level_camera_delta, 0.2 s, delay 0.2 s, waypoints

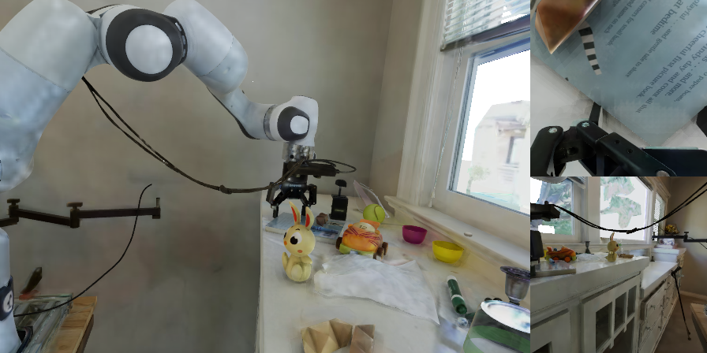R 92 244 873, -3 100 1, -94 -3 -35, 88. Camera 248, 1 14 99, 100 -8 0

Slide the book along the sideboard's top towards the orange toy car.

R495500489499501499500
